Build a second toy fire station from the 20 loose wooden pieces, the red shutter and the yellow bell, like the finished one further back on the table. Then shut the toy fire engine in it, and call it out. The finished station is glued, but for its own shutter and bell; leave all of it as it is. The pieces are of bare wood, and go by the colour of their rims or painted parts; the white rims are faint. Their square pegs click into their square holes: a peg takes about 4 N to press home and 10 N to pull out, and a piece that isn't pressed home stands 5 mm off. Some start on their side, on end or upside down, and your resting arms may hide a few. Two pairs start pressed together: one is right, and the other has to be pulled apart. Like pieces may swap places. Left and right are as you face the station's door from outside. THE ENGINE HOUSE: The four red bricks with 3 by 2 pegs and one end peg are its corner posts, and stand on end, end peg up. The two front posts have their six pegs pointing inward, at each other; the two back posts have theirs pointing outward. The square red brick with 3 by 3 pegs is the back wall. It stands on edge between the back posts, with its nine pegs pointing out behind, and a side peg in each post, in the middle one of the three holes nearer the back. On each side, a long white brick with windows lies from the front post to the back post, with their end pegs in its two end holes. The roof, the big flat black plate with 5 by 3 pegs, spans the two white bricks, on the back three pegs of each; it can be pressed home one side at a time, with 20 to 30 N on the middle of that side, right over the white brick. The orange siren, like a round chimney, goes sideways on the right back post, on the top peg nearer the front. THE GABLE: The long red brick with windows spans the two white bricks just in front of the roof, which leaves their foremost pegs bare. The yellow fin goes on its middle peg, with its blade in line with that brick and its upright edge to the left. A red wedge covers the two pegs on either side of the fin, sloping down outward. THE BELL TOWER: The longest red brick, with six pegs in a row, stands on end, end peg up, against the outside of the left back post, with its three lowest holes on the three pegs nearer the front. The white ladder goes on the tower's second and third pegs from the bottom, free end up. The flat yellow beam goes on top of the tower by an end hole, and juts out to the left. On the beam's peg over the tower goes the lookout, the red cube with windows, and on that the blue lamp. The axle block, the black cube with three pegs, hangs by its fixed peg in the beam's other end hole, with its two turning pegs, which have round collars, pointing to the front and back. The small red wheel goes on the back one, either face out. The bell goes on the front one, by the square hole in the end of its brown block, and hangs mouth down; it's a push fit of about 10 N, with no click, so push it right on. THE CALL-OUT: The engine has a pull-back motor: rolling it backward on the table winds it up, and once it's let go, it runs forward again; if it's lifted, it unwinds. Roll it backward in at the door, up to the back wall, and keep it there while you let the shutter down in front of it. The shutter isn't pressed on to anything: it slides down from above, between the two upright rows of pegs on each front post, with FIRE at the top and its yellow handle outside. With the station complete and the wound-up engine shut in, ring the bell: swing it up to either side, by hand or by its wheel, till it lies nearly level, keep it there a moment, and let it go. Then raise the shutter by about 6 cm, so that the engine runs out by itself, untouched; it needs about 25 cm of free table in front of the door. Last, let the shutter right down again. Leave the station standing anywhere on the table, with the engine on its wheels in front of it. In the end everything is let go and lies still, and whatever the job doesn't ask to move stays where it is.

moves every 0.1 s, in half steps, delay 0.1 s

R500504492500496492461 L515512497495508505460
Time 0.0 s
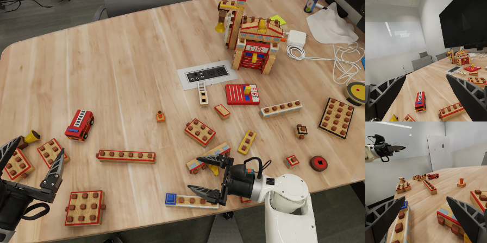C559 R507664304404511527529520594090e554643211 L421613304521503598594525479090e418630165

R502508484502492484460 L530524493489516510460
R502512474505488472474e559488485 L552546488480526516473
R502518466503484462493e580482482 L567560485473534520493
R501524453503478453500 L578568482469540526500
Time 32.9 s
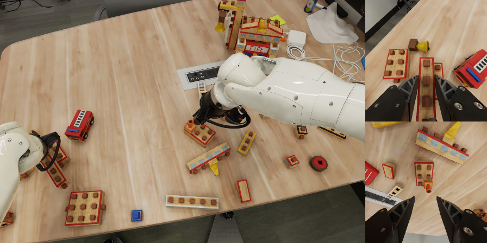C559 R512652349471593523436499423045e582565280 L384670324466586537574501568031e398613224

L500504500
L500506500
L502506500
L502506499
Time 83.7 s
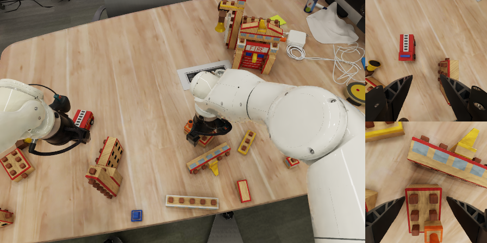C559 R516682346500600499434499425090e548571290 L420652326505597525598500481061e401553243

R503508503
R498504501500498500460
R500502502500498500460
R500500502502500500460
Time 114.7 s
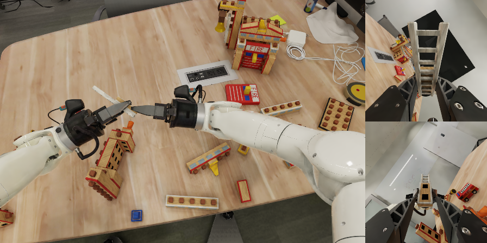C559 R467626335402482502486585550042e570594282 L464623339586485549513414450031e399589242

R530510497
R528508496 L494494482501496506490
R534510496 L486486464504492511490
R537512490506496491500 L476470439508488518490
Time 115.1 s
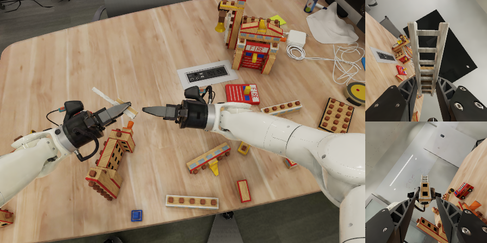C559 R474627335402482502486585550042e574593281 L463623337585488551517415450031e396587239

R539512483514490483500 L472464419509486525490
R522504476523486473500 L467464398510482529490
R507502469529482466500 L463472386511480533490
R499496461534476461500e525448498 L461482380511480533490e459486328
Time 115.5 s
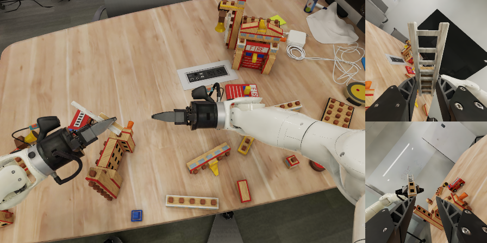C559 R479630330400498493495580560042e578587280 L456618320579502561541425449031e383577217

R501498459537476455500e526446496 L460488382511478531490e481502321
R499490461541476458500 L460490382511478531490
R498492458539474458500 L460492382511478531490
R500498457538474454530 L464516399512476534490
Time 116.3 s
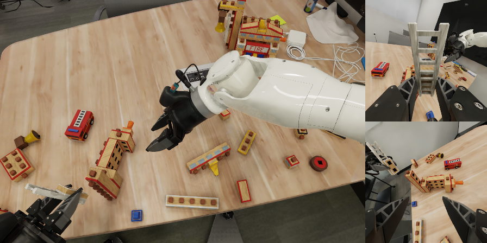C559 R479631314429567480504532595071e581563280 L440629284544524587588471463031e385576165

R466496488550468473500 L506632491507480532490
R460496495552468473500 L511624490506484528490
R463500499552468473500 L510616492505486524490
R474516504551466477500 L510594502501492515490
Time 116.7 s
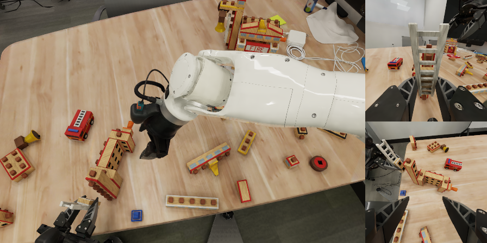C559 R473631312448585496485496599071e574556282 L439653284524525594597495476031e379581189

R485528513552464480500 L513576507498498508490e512552561
R492536515550462481500e470494507 L505546512e511536529
R492534515550462481500e471498508 L502530509
R490538514546460486500 L501514504
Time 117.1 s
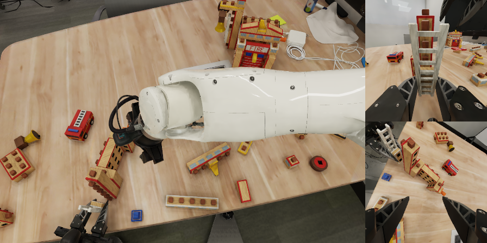C559 R469636316459589518458464583071e565551284 L441667285520526594598501479031e381590203

R491540512544456488500 L500506500
R496538518544454488500
R494538515544452488500
R496538516544454490500
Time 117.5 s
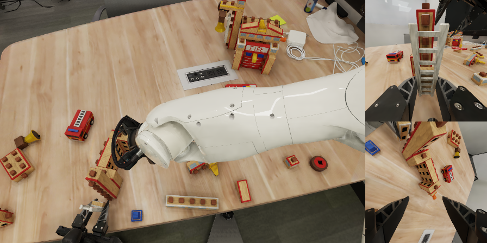C559 R466644320457584534432445548071e560551285 L441668285520526594598501479031e381591204

R497540514542454489500e484510506
R496540516542454487500e482514508
R494542515542454489500
R496540516540452489500
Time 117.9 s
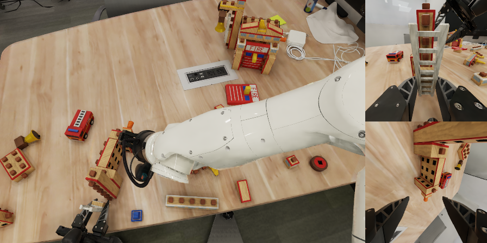C559 R464650323448574544419442503071e556552286 L441668285520526594598501479031e381591204

R498542518540452487500
R497540520536448486500
R498542518531446483500
R499540522529448482500
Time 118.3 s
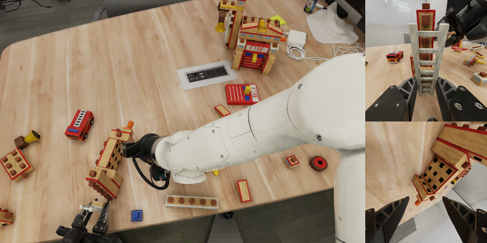C559 R462658326437566541423454456071e549554287 L441668285520526594598501479031e381591204

R495540519529446482500e474524506
R497540520529446482500e476528507
R497538522529446482500
R495536519527450484500
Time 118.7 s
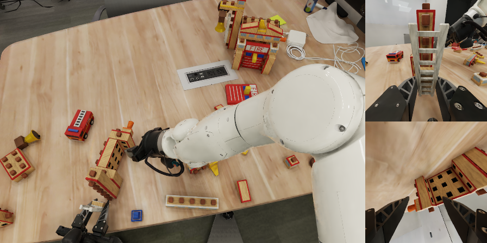C559 R460665330431567528444476420071e542558288 L441668285520526594598501479031e381591204

R497534520526454486500
R499528514521462489500
R499524512517470490500
R498516508510480492500
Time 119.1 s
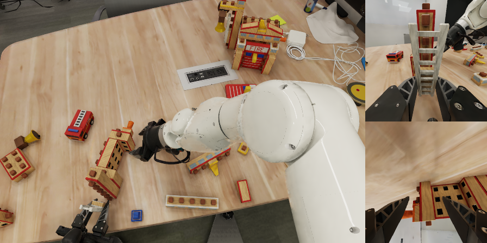C559 R459671333430569517471495404071e535562288 L441668285520526594598501479031e381591204

R501512506507486496500
R501506502504494499500
R504504501
hold
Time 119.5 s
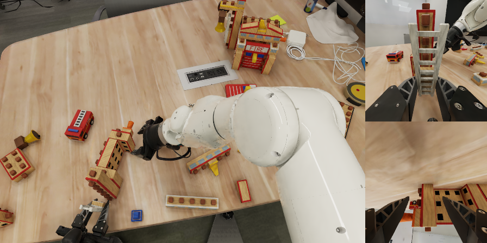C559 R458672334431570515479500402071e533565288 L441668285520526594598501479031e381591204

hold
hold
R489516504
R474530506500500498500
R466536504
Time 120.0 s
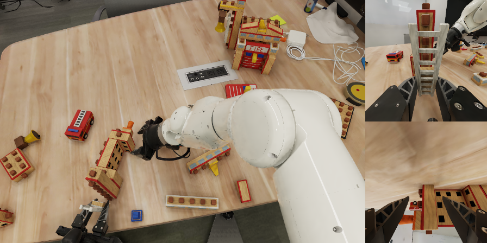C559 R457674335431571515479500402071e532567288 L441668285520526594598501479031e381591204

R466532504
R474526504
R479520501
R487512501
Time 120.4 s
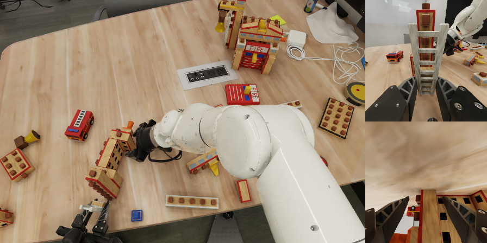C559 R451680336431571515479500402071e528574287 L441668285520526594598501479031e381591204

R492506500
R494502501498498500460
R496500499498498500460
R498500500500500500460
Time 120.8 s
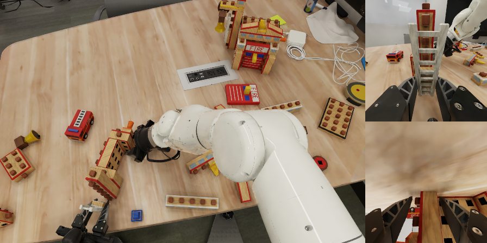C559 R450682336431571514480500402050e527576287 L441668285520526594598501479031e381591204

R498500500500500500460
R498500500500500500460
R498500500500500500460
hold
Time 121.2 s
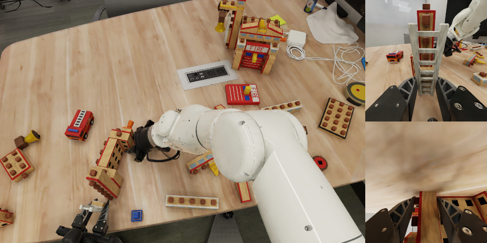C559 R450682336431571514480500402043e527576287 L441668285520526594598501479031e381591204

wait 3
L499502504496500499490
L501502506494500501490
L500500508493500502490
L500500508491500502490
L500500510491498502490
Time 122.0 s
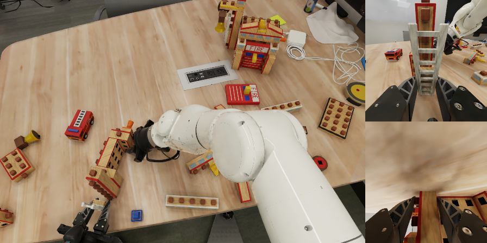C559 R450682336431571514480500402043e526576287 L441669286520531593598500478031e381590204

L500498510494498501490
L502498509494500501490
L502500509494500501490
L500498510494500501490
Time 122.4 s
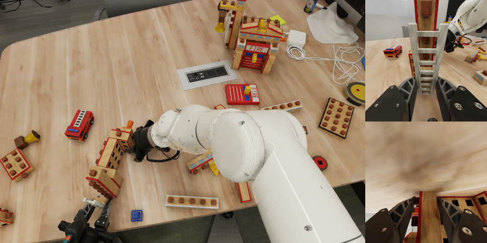C559 R450682336431571514480500402043e526576287 L441670288519537591598500479031e381589204

L502500509491500502490
L500498508
L501496504
L501498504
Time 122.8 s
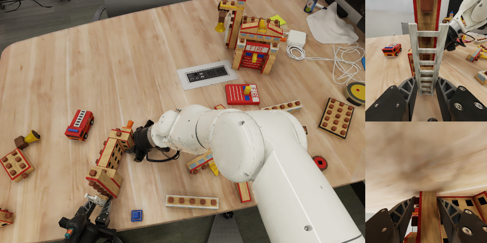C559 R450682336431571514480500402043e526576287 L442670289519541589598500479031e381588205

L501498504
L501498504
L499498506
L499498506
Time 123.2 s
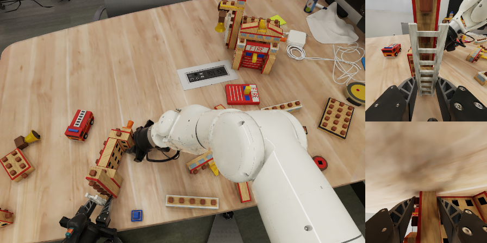C559 R450682336431571514480500402043e526576287 L442670289519541589598500479031e381588205

L499498506
L501498506
L500498508
L502498507
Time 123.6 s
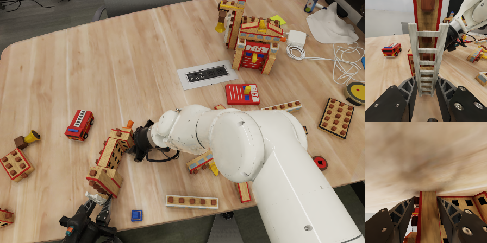C559 R450682336431571514479500402043e526576287 L442670290519541589598500479031e381588205

hold
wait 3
R500500498 L501498502
R501502496 L501498504
R499504496 L501496504
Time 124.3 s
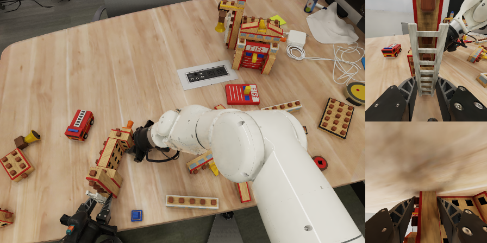C559 R450682336431571514479500402043e526576287 L442670291519541589598500479031e381589206

R498504493498498500490 L501496504
R498504493 L502496507
R496506491 L502494509
R496506489 L502494509
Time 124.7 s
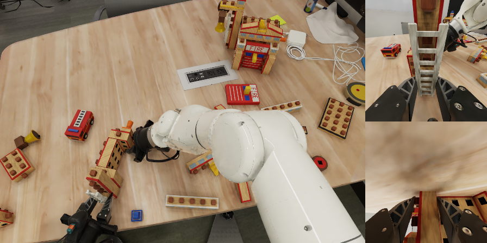C559 R450682336431571514480500402043e526577287 L442670291519541589598500479031e381589206

R495506485 L502494511504500501490
R496508483498496500490 L502492511
R494508482 L502492511
R493510480496494499490 L501492513
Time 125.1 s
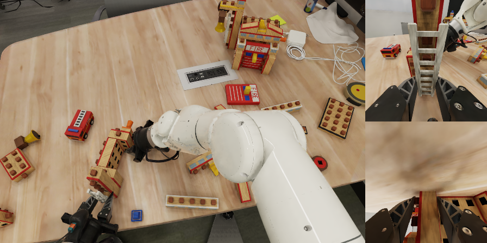C559 R449681336431571515479500402043e526577287 L442670292519541589598500479031e381589207

R493510476496496499490 L501490513
R493510476496496499490 L501490513
R493510476496496501490 L502490511
R493510476496494501490 L502490511
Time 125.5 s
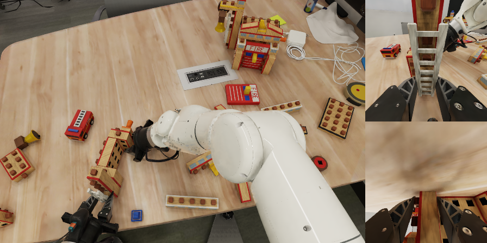C559 R449682337431571515479501402043e526577287 L443670292519541589598500480031e381589207

R494510474494494499490 L502490511
R497508479496496499490 L500492508
R498506483 L500494508
R501504486 L499496506
